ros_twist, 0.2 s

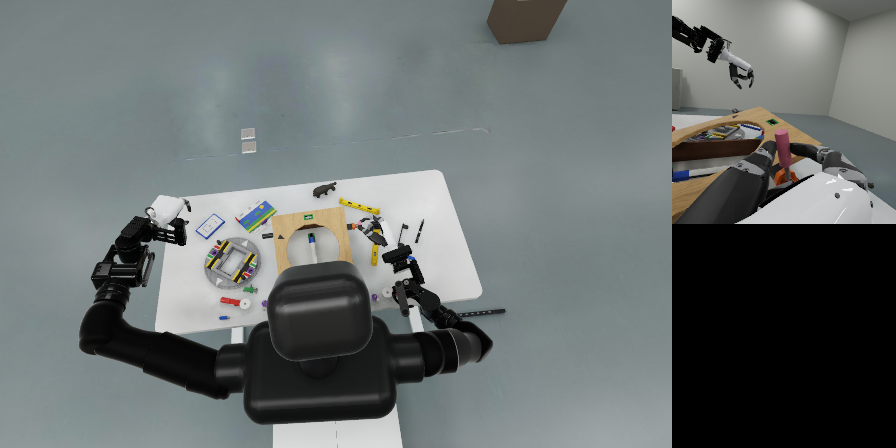R 440 -142 166, 39 91 16, 89 -41 17, 11, tips -3 147 195, -4 163 211, -19 118 166, -41 123 160, -62 131 156. L 511 416 174, 27 -25 -93, 92 -20 33, 30, tips 13 118 202, 14 168 216, 27 115 170, 49 119 164, 70 124 158. Camera -108 -35 1151, 49 -3 -87, -8 -100 -1

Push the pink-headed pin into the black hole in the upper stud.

right_twist: {linear: {x: 0.004, y: 0.004, z: -0.005}, angular: {x: 0.08, y: -0.04, z: 0.00}}
right_gripper: {position: 0.000}
right_thumb: {thumb_x: 0.000, thumb_y: 0.000, thumb_z: 0.000}
right_index: {index_x: 0.000, index_y: 0.000, index_z: 0.000}
right_middle: {middle_x: 0.000, middle_y: 0.000, middle_z: 0.000}
right_ring: {ring_x: 0.000, ring_y: 0.000, ring_z: 0.000}
right_little: {little_x: 0.000, little_y: 0.000, little_z: 0.000}
left_twist: {linear: {x: 0.000, y: 0.000, z: 0.000}, angular: {x: 0.00, y: 0.00, z: 0.00}}
left_gripper: {position: 0.029}
left_thumb: {thumb_x: 0.000, thumb_y: 0.000, thumb_z: 0.000}
left_index: {index_x: 0.000, index_y: 0.000, index_z: 0.000}
left_middle: {middle_x: 0.000, middle_y: 0.000, middle_z: 0.000}
left_ring: {ring_x: 0.000, ring_y: 0.000, ring_z: 0.000}
left_little: {little_x: 0.000, little_y: 0.000, little_z: 0.000}
